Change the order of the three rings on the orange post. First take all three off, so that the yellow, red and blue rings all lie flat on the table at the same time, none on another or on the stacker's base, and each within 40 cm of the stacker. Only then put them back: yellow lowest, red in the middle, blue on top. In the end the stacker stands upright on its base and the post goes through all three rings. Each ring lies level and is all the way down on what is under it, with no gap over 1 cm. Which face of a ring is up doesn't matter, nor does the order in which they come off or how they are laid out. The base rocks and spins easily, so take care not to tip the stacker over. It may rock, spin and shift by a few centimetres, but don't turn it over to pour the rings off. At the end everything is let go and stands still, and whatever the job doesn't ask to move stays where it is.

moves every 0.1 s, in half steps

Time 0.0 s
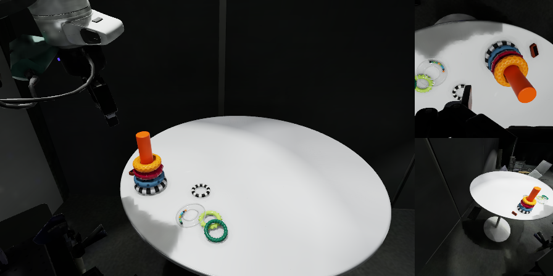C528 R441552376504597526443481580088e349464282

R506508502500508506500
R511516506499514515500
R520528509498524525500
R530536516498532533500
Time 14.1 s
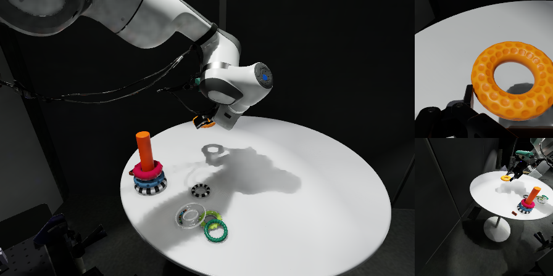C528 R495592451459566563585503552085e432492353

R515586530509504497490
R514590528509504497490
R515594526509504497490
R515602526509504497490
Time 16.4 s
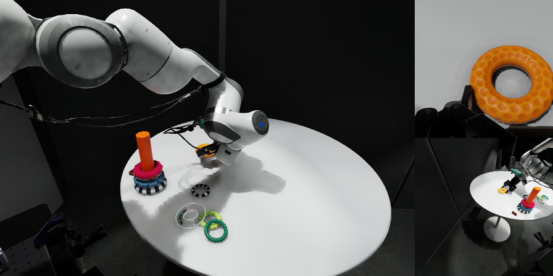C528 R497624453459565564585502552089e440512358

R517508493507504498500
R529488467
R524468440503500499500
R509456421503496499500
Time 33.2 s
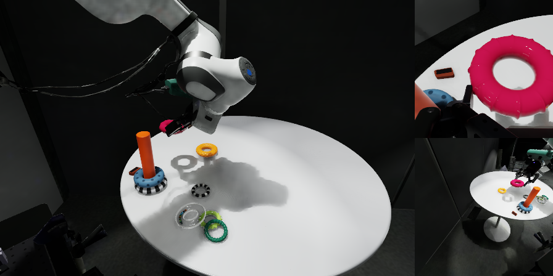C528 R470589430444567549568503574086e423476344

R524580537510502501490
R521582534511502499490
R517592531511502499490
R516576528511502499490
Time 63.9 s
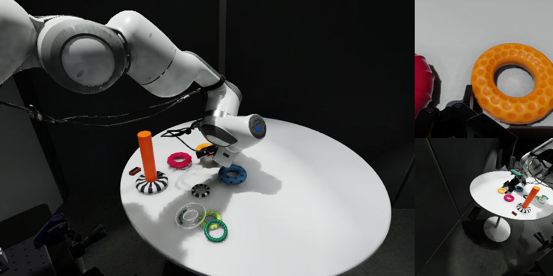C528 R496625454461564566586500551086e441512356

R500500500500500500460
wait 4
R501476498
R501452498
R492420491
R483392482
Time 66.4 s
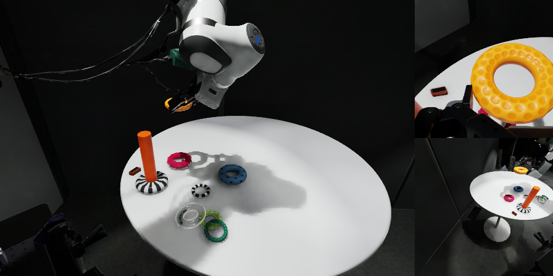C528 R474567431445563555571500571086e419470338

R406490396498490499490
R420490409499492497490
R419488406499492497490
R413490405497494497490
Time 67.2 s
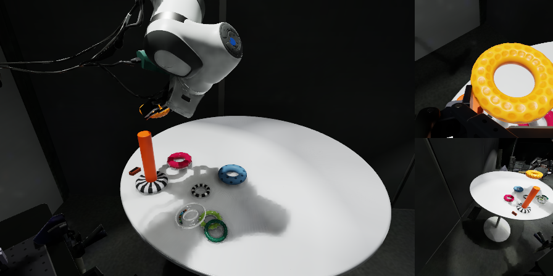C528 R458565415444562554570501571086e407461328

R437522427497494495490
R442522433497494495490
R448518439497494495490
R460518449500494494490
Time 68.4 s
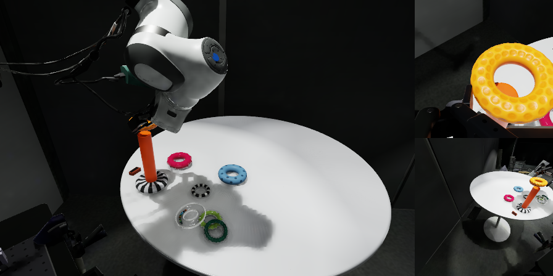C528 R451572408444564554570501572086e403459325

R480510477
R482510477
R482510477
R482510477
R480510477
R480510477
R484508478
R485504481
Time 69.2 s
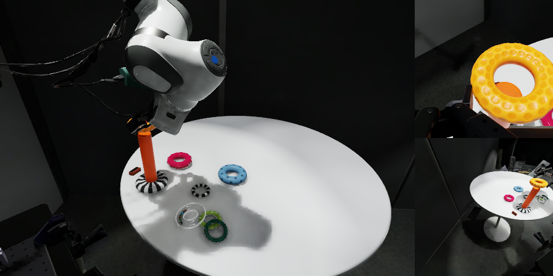C528 R451573407444563553569500572086e403459325

R487504481
R487502481
R487502481
R487502481
R487502481
R487502481
R488502484
R490498486
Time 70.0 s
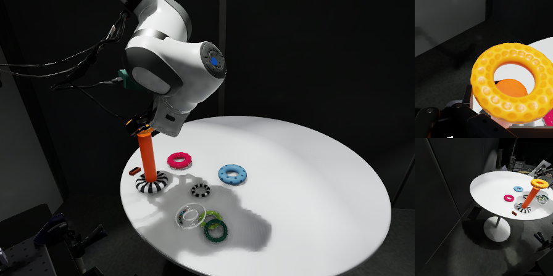C528 R450574406444564553568500573086e403459325

R492496493
R493496496
R492496498
R494496498
R494496498
R494496498
R495496496
R497496497
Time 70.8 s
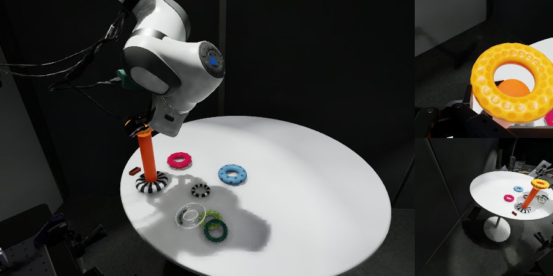C528 R449574405444564552568500573086e402459325

R497496497
hold
hold
hold
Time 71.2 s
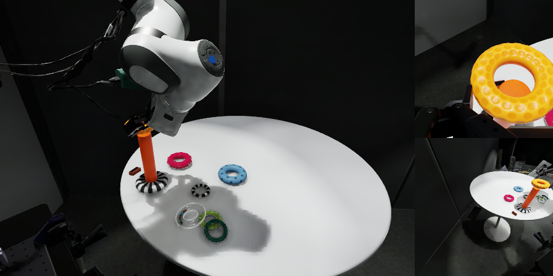C528 R449573405444564552568500573086e402458324

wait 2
R506504502
R510506501
R512508502
R512508502
R510506503
R509506505
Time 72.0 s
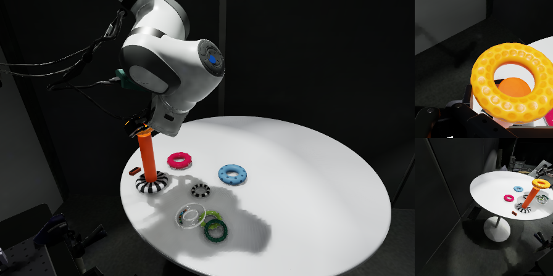C528 R450573404444564552568500573086e402458324

R507506504
R507506504
R507506504
R506506506
R506506506
R506506506
R507506504
R509506505
R507504504
R507502504
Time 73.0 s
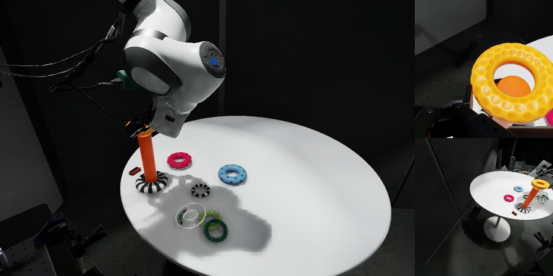C528 R450574405444564552568500573086e403459325

R505500504
R505498504
R503498503
R503498503
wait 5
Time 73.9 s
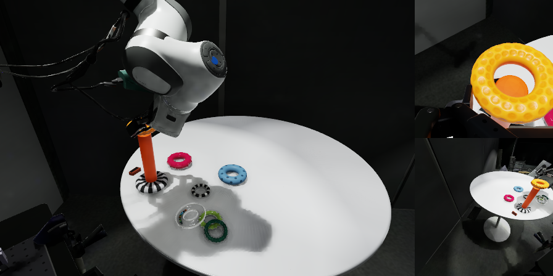C528 R451574405444565552568500573086e403459325

hold
hold
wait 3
R498512499
R498524499
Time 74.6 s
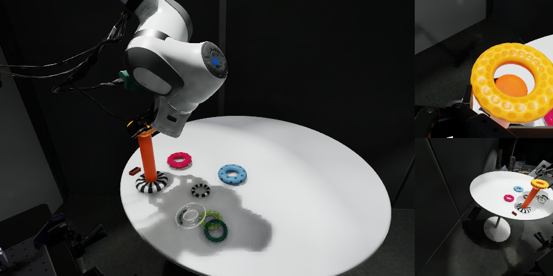C528 R451575405444564552568500573086e404459325

R500540500
R501552503
R504574506
R508588509
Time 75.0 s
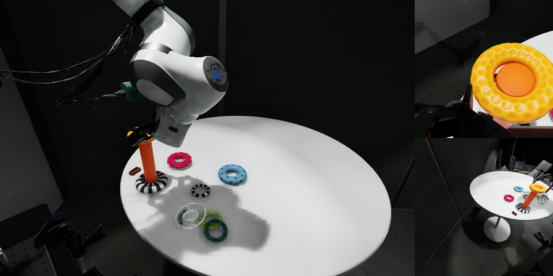C528 R450582404443565550566501575086e407461328

R506576513
R509580518502506501490
R512582521504506499490
R512582521504506499490
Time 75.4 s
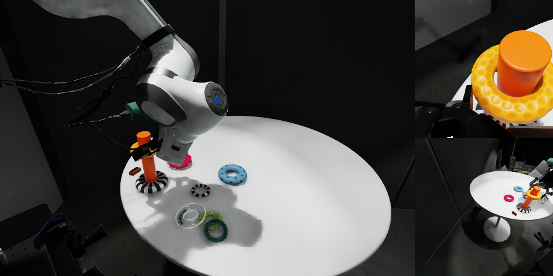C528 R450593404442565550566501575086e413465332

R511590518503506499490
R510596516503506499490
R510586514503506499490
R508578513503506499490
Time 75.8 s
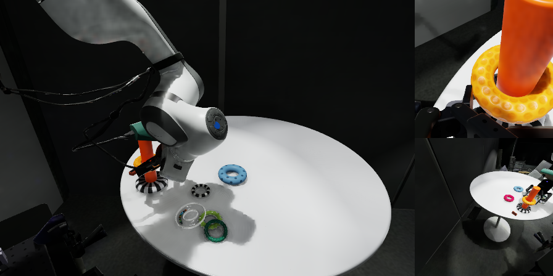C528 R450607405442564550566501575086e421471337

R510570514503506499490
R510556514503506499490
R511546512503506499490
R511538512501508498490
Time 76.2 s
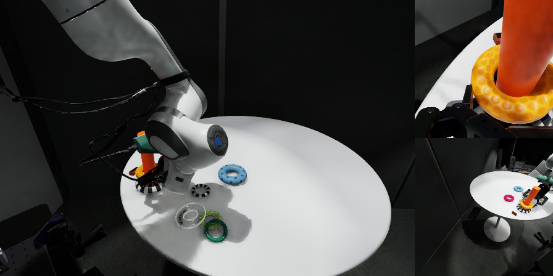C528 R450616405441564550566501575086e426476340

R511534512501508496490
R509524511501508496490
R508514509503506497490
R508506509503506499514
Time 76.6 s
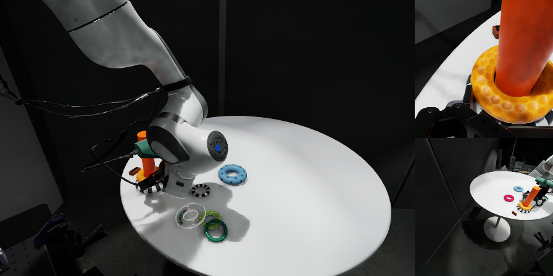C528 R450619405442564550566501575086e428478341

R508502509501506498500
R508502507501508498500
R506502506501508498500
R504502506501508498500
R504502506501508498500
R504502506501508498500
R504502506501508498500
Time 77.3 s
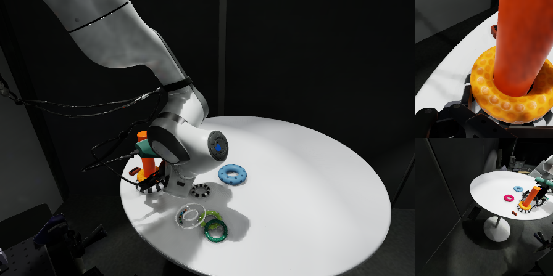C528 R451619406442564551566501575089e428478341

R504502506501508498500
R503502503
R515480486
R526456471
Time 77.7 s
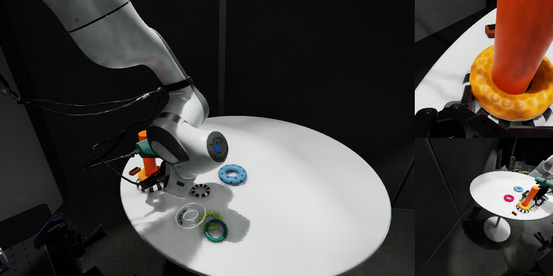C528 R452619406444564552568500573089e428478341

R560430471
R588406476
R593418499
R588440520497496503500
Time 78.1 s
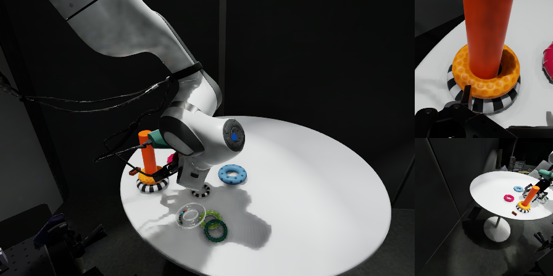C528 R465609406447564555570496571089e427477338

R576468537496494505500
R555490532494494506500
R555504537493494508500
R560510543493494508500
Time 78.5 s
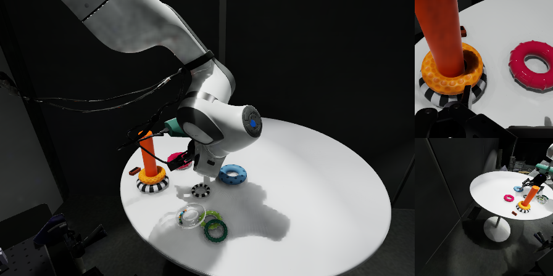C528 R475605412447564556570496571089e430480340

R567508551494494506500
R556506541492492506500
R530522537492492506500
R509536530492492506500
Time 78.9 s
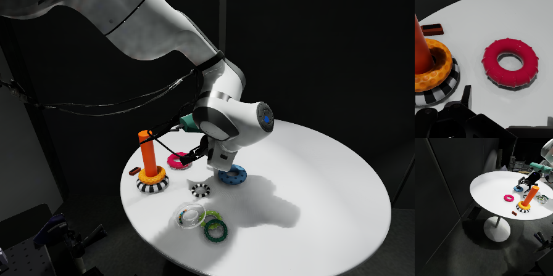C528 R482607420447564556570496571089e435486343

R493544527492494506500
R491542522492494506500
R496534518492496504500
R500526513493498502500
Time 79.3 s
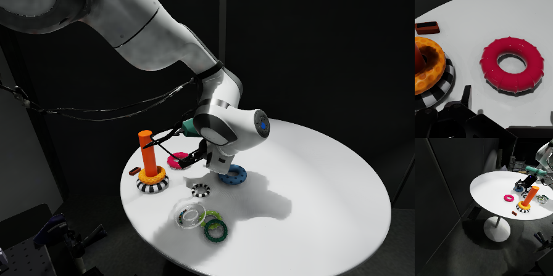C528 R479612423444563554569498573089e436490345

R501520509493498502500
R501516509494500500500
R499516508
R499516508
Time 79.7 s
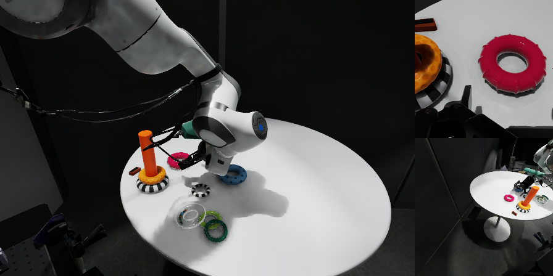C528 R479615425445564554568498573089e437492347

R497518510
R498514508
R501510504
R503504503
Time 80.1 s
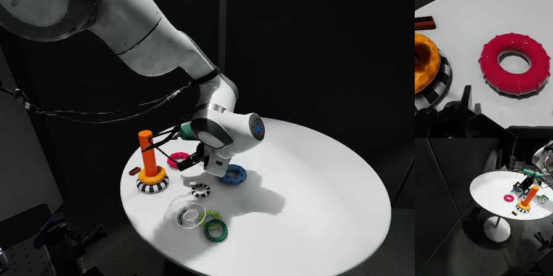C528 R477617426444564553568498573089e437493347

R506502502
R506500502
R506500502
R506500502
R506500502
R506500502
R506500502
R504502501
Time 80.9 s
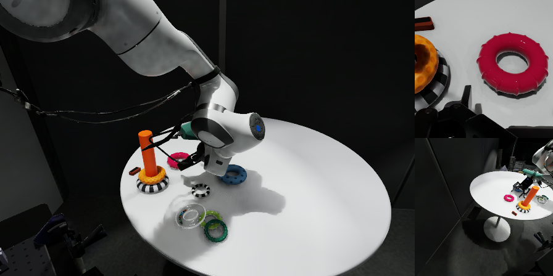C528 R478617426445564553569499573089e437493348

hold
hold
R499502496
R499500496
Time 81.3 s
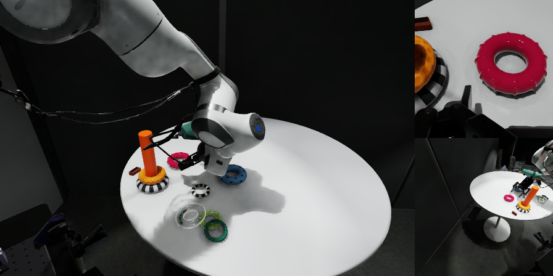C528 R478617427445564553569500572089e437494348

R499498496
R499498496
R499498496
R491512510
R482522522
R484524524
R484530524
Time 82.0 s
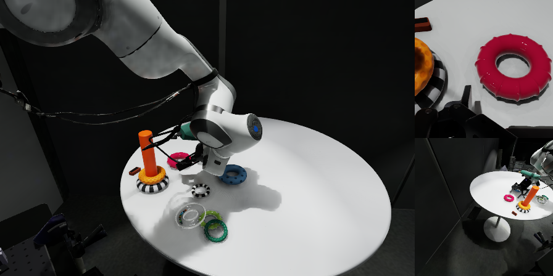C528 R476619429444564552568500573089e437495349

R489532522
R492530518
R497522516
R496514518
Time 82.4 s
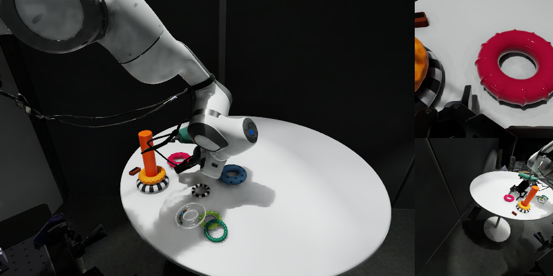C528 R474624430443565550567501574089e437497351

R495508522
R493504523
R490502524
R490502524504504499500
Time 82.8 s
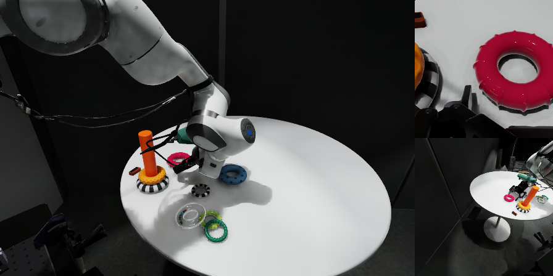C528 R473624432443565550567501574089e437498352

R488502524504504501500
R492502518504504501500
R495500515504506501500
R500500513504506499500
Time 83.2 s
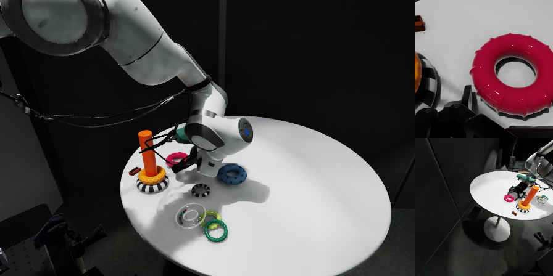C528 R471625433443565550566501575089e437498353

R503498511504506499500
R501498511504506499500
R501498511504506501500
R501498511504504501500
R499498510504504501500
R501498511504504499500
R501498511504504499500
R501498511504504499500
R501498511504504499500
R501498511504504499500
R499498508
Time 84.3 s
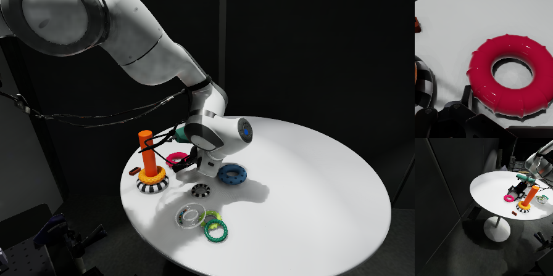C528 R471625434443565551567501574089e437498353

hold
hold
hold
hold
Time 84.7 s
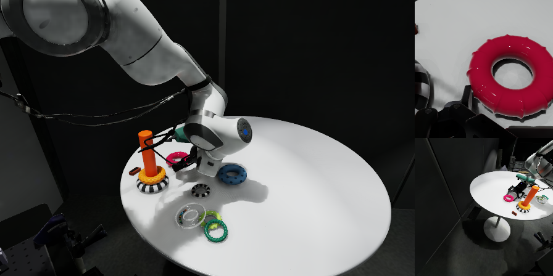C528 R472625435444565552568501573089e437498353

R499500496
R497500495
R497500495
R497498497
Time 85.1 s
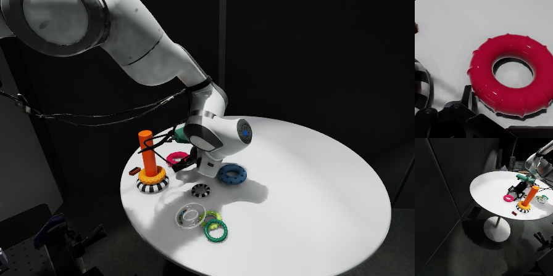C528 R472625435444565552568500573089e437498353

R499498497
hold
R493498502
R490498505
R487498506
R490498505
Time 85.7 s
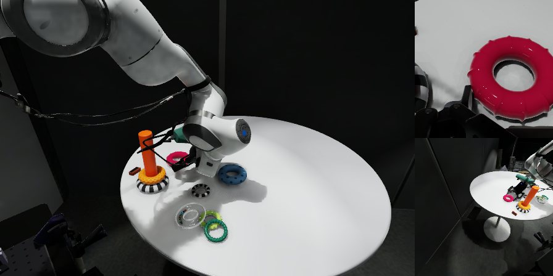C528 R471625435444564552568500573089e437498353

R493498502
R496498499
R497498497
R497498497
R497498497
R497498497
R497496497
